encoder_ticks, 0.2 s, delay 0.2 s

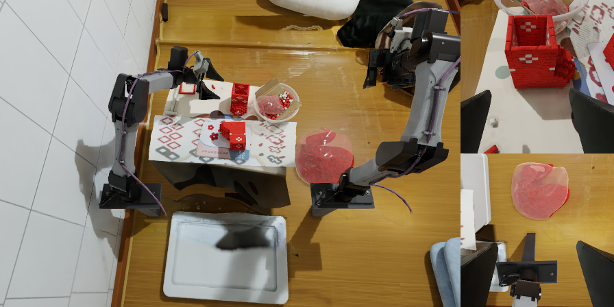R joints -12 85 110 -88 -6 -9, 271 -445 304, 46 1 -89, -1 -100 -2, 87. L joints -21 134 91 6 76 36, 427 69 82, -16 -98 -15, -99 16 -1, 86. Camera -240 6 991, 38 2 -92, 0 -100 -2
1912,3017,3304,1047,1982,1941,87,1812,3571,3088,2116,2910,2460,86

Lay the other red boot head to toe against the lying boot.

1912,3017,3304,1047,1982,1941,87,1768,3599,3087,2229,2867,2366,87
